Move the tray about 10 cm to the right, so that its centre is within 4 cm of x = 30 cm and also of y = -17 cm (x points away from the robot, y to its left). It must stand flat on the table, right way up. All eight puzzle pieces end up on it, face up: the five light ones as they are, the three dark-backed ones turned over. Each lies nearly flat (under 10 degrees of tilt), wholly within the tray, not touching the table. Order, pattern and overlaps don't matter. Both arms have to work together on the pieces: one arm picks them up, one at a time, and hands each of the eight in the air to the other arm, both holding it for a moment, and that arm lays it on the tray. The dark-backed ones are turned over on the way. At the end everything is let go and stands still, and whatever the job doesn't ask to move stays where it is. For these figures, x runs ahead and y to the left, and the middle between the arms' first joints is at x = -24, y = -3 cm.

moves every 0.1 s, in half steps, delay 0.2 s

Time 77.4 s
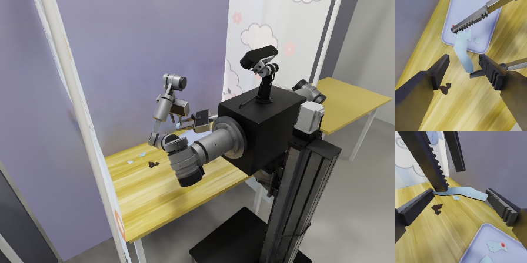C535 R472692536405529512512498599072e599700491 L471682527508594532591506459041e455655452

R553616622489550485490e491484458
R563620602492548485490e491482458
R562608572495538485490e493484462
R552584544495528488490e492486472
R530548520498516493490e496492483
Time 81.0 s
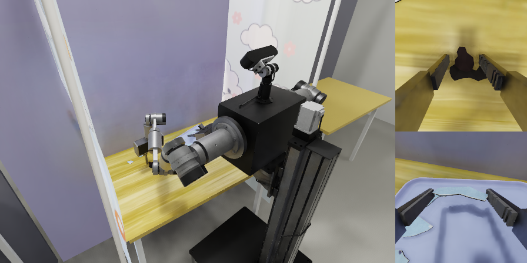C535 R489728569429546553560501580072e597695479 L431736508491599512578500563041e459681436

R500526500
R500518500 L500510500
R500512500 L500520500
R500508500 L500516500
R500506500 L501512498
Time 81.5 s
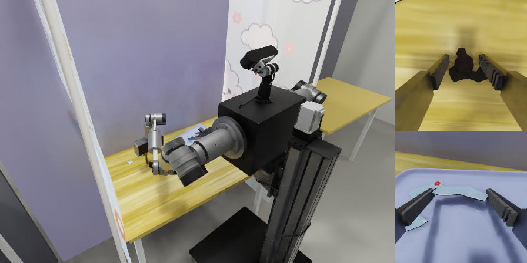C535 R490735569429546553560501580072e598696480 L431738508491599512578499563041e459681436

R500502500500500500514 L500506500500502500481
R500500500500500500512 L500502500500502500481
R500500500500500500506 L500500500500500500490
L500500500500500500495
L500500500500500500495
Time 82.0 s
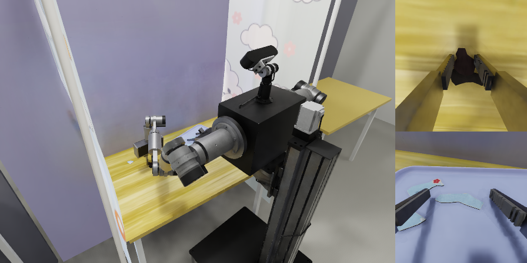C535 R490735569429546553560501580084e598696481 L430739508491599512578500563027e459682435

L502502501500500500495
R500488500500500500471 L502494501500500500505
R500476500500500500471 L500486500
R500472500500500500481 L501484498
R500472500500500500493 L500482500
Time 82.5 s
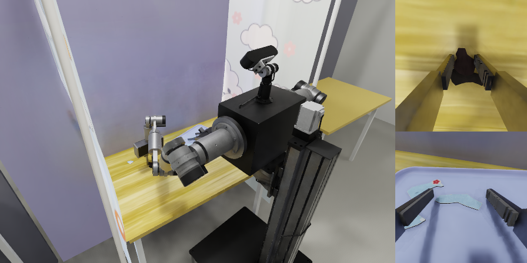C535 R490734569429546553560500580067e598696480 L430739508491599512578500562027e459682435

R500484500e502502504 L500490500
R500484500e503504505 L498490499
R500476500 L498484499
R499470502 L500482500
R498472499 L499484502
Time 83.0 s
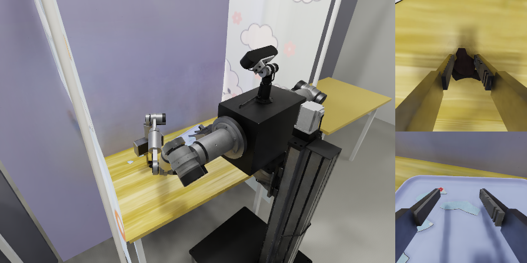C535 R490727569429546553560500580055e597695479 L431735507491599511578500562027e458681436

R500484500 L500490500
R500496500 L500496500
hold
hold
hold
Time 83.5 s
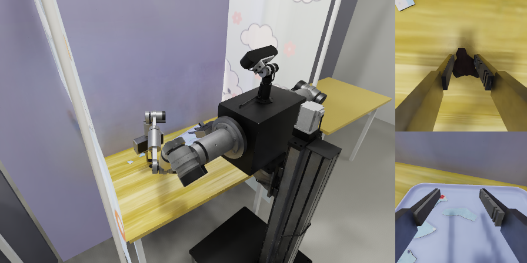C535 R490723569429546553560500580055e596694478 L431733508491599512578500562027e458681436

L502496507504502501500e501504496
L512490526517510499500e500512487
L525478548530520496500e500522476
L537462564539528497500e498526469
L552438574549534498500e500532460
L566418570557538499500e501536453
L577394558562540501500e504538446
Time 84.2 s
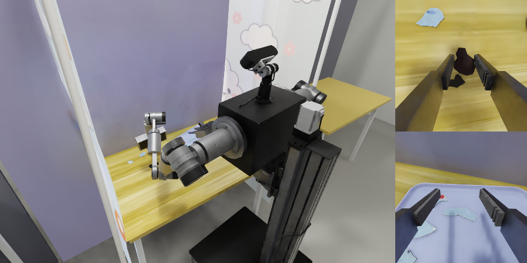C535 R490723569429546553560500580055e596694478 L437725520497592538588484546027e458685431

L584378538563538504500e504536446
L587372519559534505500e506532447
L582374499554530504500e505526451
L574384484547526504500e504522456
L555408482536518504500e503516469
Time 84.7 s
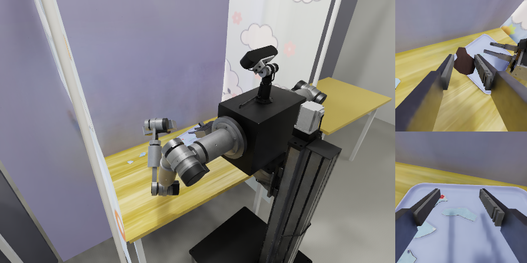C535 R490723569429546553560500580055e596694478 L461689531518552583597475495028e459694417

L533448486520510501500e503508481
L512480495507504501500e501502493
hold
hold
hold
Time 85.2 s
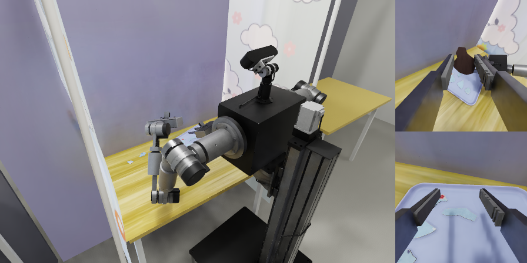C535 R490723569429546553560500580055e596694479 L469676529525538589596478482028e460697411

hold
R498500499496500502500e500500503
R491502492485502508500e496500505
R483504483470506516500e493498508
R477502472455508525500e489498509
R467496464443508530500e487496512
R460488455433508535500e484496515
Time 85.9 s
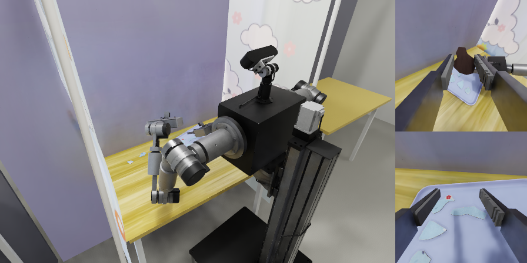C535 R487724566426548546562524575055e594694480 L469676529525538589596478482028e460697411

R456474447426508537500e483496517
R454460440421508537500e482494518
R453444436418504537500e479492519
R455428435416500536500e479492519
R461414438416498536500e480492520
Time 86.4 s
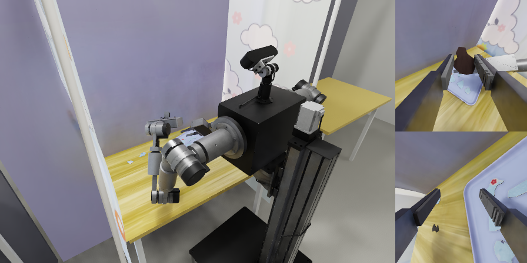C535 R476718553413545521549579536055e590693484 L469676529525538589596478482028e460697411

R471408441422494533500e483492517
R480404446428490528500e481492516
R487404454434488525500e483492514
R496412462444488523500e485492514
R501422472456488518500e489494509
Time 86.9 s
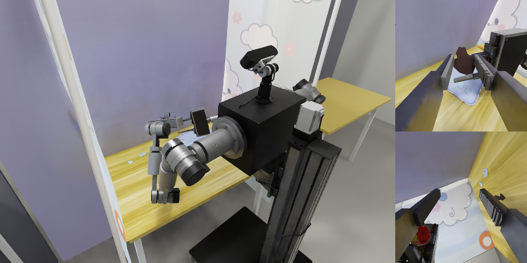C535 R468695537403521490523593470055e585691488 L469676529525538589596478482028e460697411

R501442480468490512500e492496509
R502464489482494508500e496498505
R502486494495498503500e500500500
hold
hold
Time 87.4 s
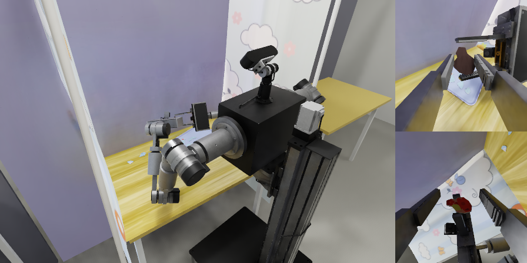C535 R468680531402504479515582444055e583689491 L469676529525538589596478482028e460697411

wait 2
R498492490e498498493
R492482475e497492482
R492480472e497492479
R496490486e498496490
hold
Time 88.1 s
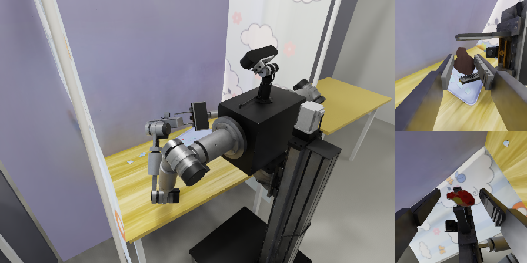C535 R467677527402503478515581444055e583689489 L469676529525538589596478482028e460697411

hold
hold
hold
R500500500500500500475
R500500500500500500475
R500500500500500500485
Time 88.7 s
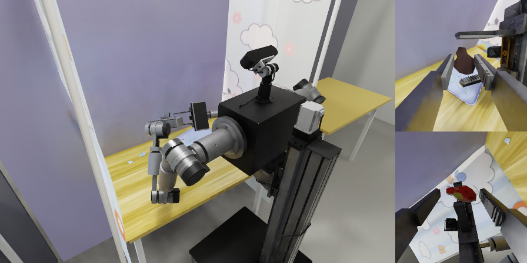C535 R467676527402503478515581444045e582688488 L469676529525538589596478482028e460697411

R500500500500500500492
R500500500500500500492
R500500500500500500492
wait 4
L498500499500500500516
L500500500500500500516
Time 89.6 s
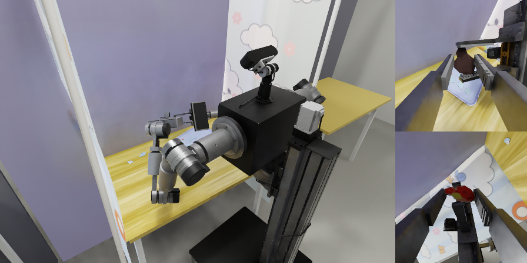C535 R467676527402503478515581444038e582688488 L469676529525538589596478482028e460697411

L500500500500500500508
hold
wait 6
R500510503504502498490e503502500
R502540513518506492490e510508498
R506580526537510482490e518514497
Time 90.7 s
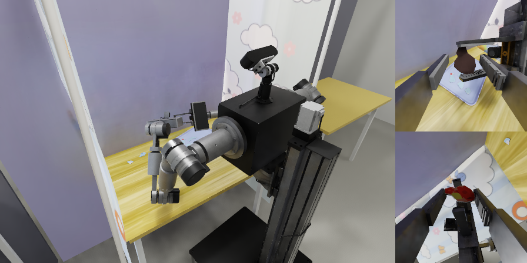C535 R467677527402504478515582444038e583689487 L469676529525538589596479482043e460697411

R513612540558514473490e528518495
R525628551571512466490e536522492
R543638561584510461490e543526490
R558628568592506460490e550526485
R569612570597498457490e553524485
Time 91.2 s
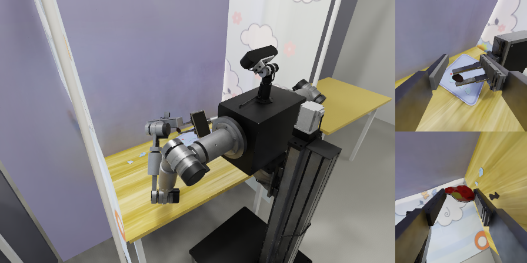C535 R471702536405532497532594487038e589693486 L469676529525538589596479482043e460697411

R573590568599494456490e554522486
R571564561597490457490e556520484
R565540548590484459490e551516486
R554520536581484461490e547514488
R540508524566486469490e539510489
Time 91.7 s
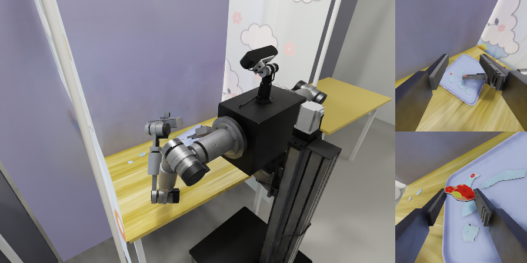C535 R489727554422551536561549563038e603699482 L469676529525538589596479482043e460697411

R526500512548486478490e529506491
R515500505527492487490e518504494
R506500502510498495490e507502498
hold
hold
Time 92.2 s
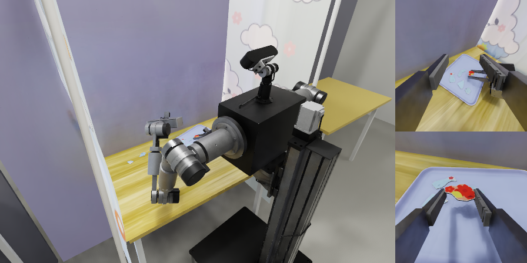C535 R497728559428547551558501581038e611701479 L469676529525538589596479482043e460697412

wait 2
L496506502497498497500e502500501
L479522509490492494500e503498508
L461542514481482489500e507496516
L446560517475472483500e509494523
L434576515469466478500e511492530
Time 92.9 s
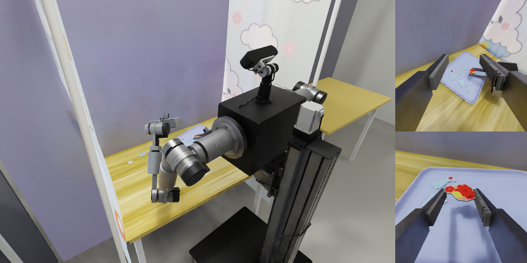C535 R497728559428547551558501581038e611701479 L466680530523542588596474487043e460696413

L426590510461460475500e514486539
L425596501457452473500e516482546
L428598488455446472500e518480547
L434594475455442472500e519478548
L443592462454440474500e519476548
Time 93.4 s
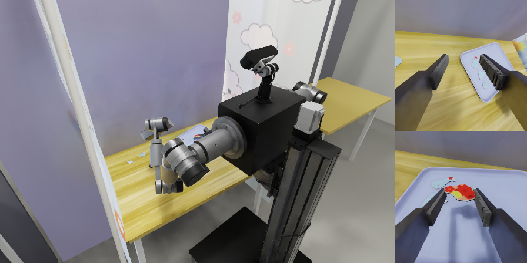C535 R497728559428547551558501581038e611701479 L447703531504568573583457536043e464693423

L458582451456440478500e522474548
L470572443456440483500e520472544
L481558439458440485500e520470544
L490542438464446490500e520472541
L497530439464452496500e518474534
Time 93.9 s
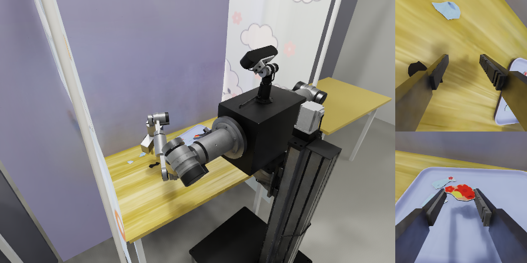C535 R497728559428547551558501581038e611701479 L435728517489595531531474591043e469686436

L502518446470458498500e516474530
L504508456477466502500e515480523
L505504470483476501500e510486516
L503500484492488501500e506490511
L500498494e503498503
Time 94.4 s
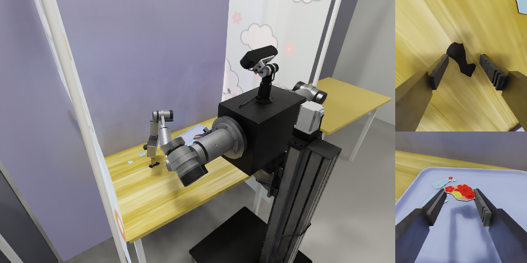C535 R497728559428547551558501581038e611701479 L435733503485599501495499600043e473680443

hold
hold
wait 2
L497508497e498500499
L490522494e495506493
L488522492e494506492
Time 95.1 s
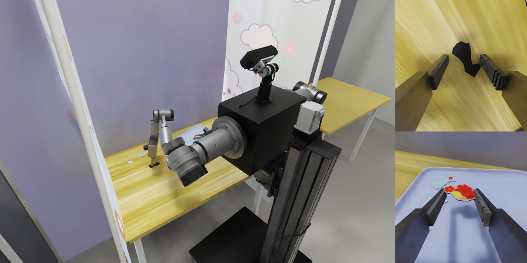C535 R497728559428547551558501581038e611701479 L435733502485599499494500600043e474680444

L494510495e497502497
hold
hold
hold
hold
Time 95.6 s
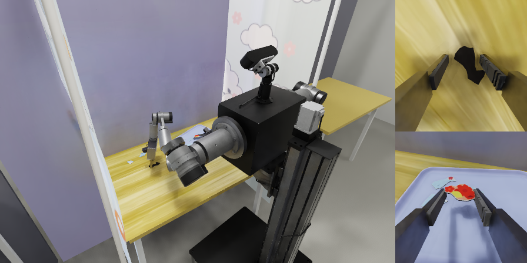C535 R497728559428547551558501581038e611701480 L433736501485599499493500600043e474681442

R500512500
R500522500
R500528500
R500526500
R500518500 L499508502
R500512500 L499518502
R500508500 L502516501
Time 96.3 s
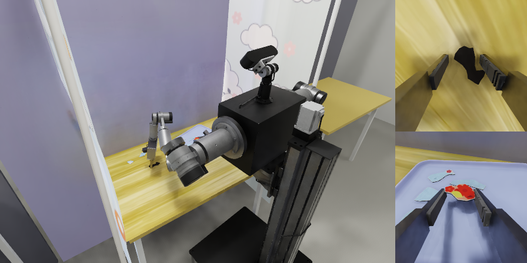C535 R497733559428547551558501581038e613702480 L433736501485599499493500600043e474681442

R500506500 L501510498
R500502500500500500514 L500504500500500500483
R500500500500500500513 L500502500498500499483
R500500500500500500507 L500502500500500500490
L500500500500500500495
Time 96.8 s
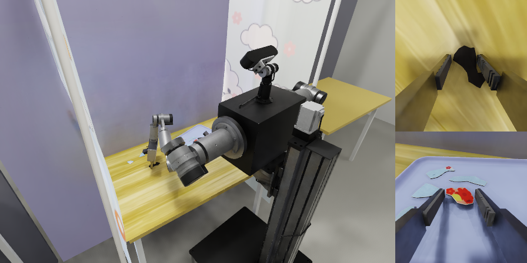C535 R497735559428547551558501581050e613702481 L433739501485599499494500600032e474681442

L500502500500500500495
L500500500500500500495
R501488498500500500535 L500494500500500500507
R500478500500500500535 L500490500
R498476499502500501524 L500490500
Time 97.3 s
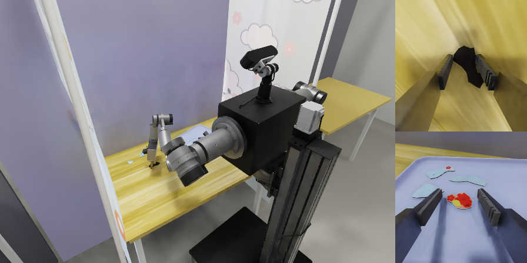C535 R497735559428547551558501581055e613702481 L433739502485599499494500600032e474681442

R498478499502500501511 L500490500
R500480500 L500490500
R500482500 L500492500
R500486500 L500494500
R500488500 L500494500
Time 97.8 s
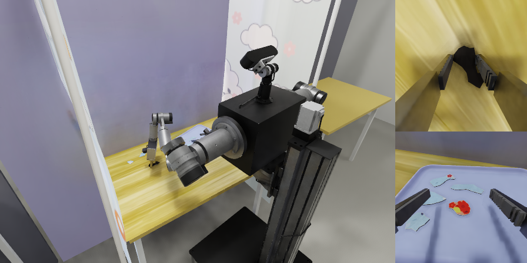C535 R497729559428546552558501581084e612701480 L433737501485599499493500600032e473681442

R500488500 L500494500
R500488500 L500494500
R500490500 L500494500
R500490500 L500496500
R500492500 L500496500
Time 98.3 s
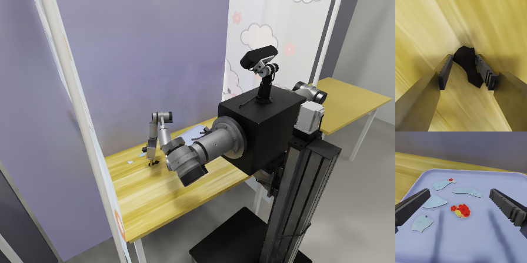C535 R497726559428546551558501581084e612701479 L433735501485599499493500600032e473680443

R500492500 L500496500
R500492500 L500496500
R500494500 L500496500
R500494500
R499494502 L500498500
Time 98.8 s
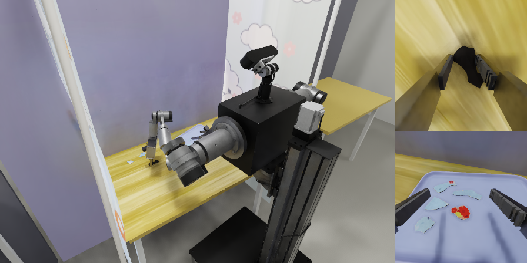C535 R497724558428546551558501581084e611701479 L433734501485599499493500600032e473680443

R499496502 L500496500
R500496500
R500496500
R500494500 L500498500
R500494500
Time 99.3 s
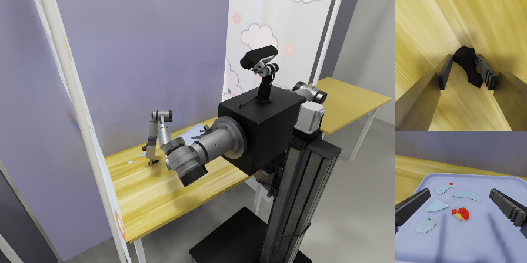C535 R497723559428546551558501581084e611700479 L433734501485599499493500600032e473680443

R500496500 L500496500
R500496500
R500494500 L500498500
R500494500 L499496502
hold
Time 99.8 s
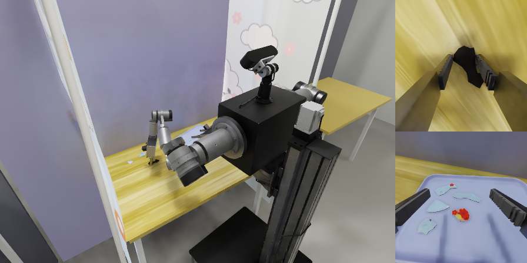C535 R497721558428546551558501581084e610700478 L433733501485599499493500600032e473680443

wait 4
L502500501e500500500
L503500508504508498500e498504496
L503500518510516495500e495508490
L506500526514524493500e492510488
L510498535518530494500e489514482
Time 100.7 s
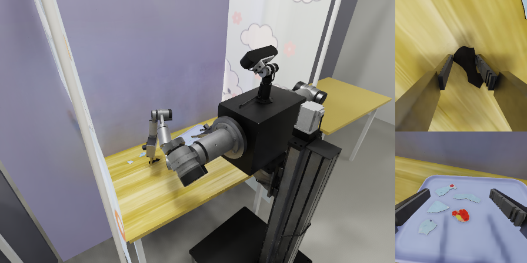C535 R497721558428546551558501581084e610700478 L434732503486599502498498600032e473680443

L510494540522536495500e487516478
L515488544525542495500e485518477
L519478548530546496500e485518474
L521468549534548500500e485520471
L525460548536550504500e483522467
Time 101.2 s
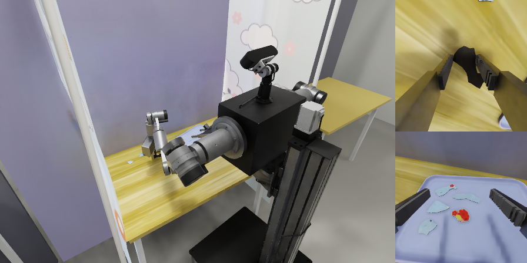C535 R497721558428546551558501581084e610700478 L437729515497596529535474590032e469684437

L530450544539552507500e482520466
L537438543543554511500e483520464
L541430535545554515500e483520464
L545422528544552519500e483518464
L548418520544548519500e483516464
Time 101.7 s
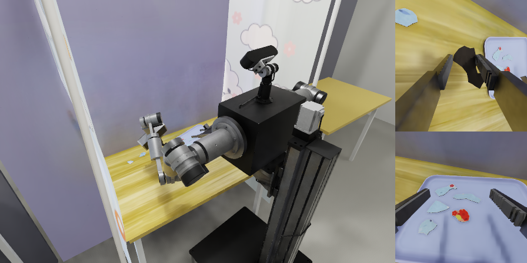C535 R497721558428546551558501581084e610700478 L446713527513578561575452545032e465690428

L552416510544546519500e483516464
L552416500543542521500e485514466
L554420496540536521500e488512468
L550426490538532520500e489510470
L547432485534528519500e489510472
